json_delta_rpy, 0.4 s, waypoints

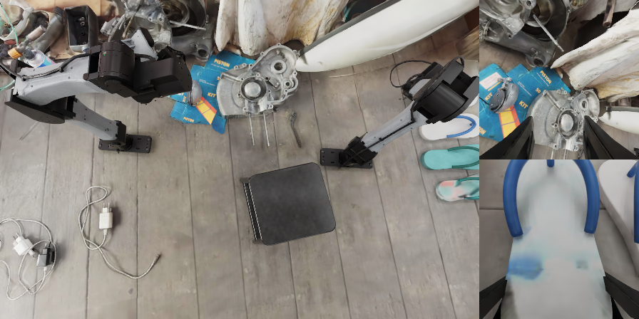R 264 -763 22, 12 -78 -62, -99 -17 2, 75. L 161 170 334, 79 -12 -61, 34 -74 59, 46. Camera -204 -29 890, 19 1 -98, 7 -100 0

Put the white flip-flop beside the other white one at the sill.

{"right": {"position": {"x": 1.4, "y": 1.6, "z": -10.0}, "rotation": {"roll": 0.6, "pitch": -0.3, "yaw": -0.4}, "grip": 0.36}, "left": {"position": {"x": -0.1, "y": -0.2, "z": -0.1}, "rotation": {"roll": 0.0, "pitch": 0.1, "yaw": -0.1}}}
